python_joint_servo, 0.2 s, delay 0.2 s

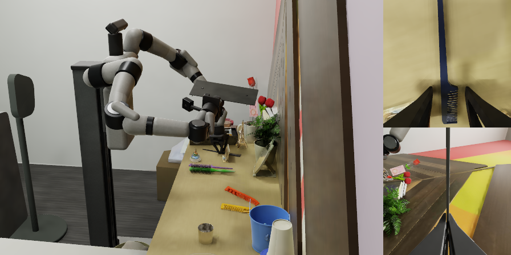R joints -14 64 -8 -98 -16 -76 4, 428 -197 395, 22 95 22, 8 -24 97, 2. L joints -59 32 -88 -66 -89 -38 -10, 439 191 13, 16 -5 -99, 36 93 1, 40. Camera 497 -1751 841, -10 93 -34, 99 11 0
right.servo_j([-0.244, 1.122, -0.134, -1.706, -0.275, -1.328, 0.071])
right.gripper.move(0.002)
left.servo_j([-1.036, 0.553, -1.543, -1.159, -1.548, -0.668, -0.176])
left.gripper.move(0.040)

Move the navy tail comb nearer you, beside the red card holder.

right.gripper.move(0.000)
left.servo_j([-1.036, 0.550, -1.541, -1.152, -1.552, -0.667, -0.169])
left.gripper.move(0.026)
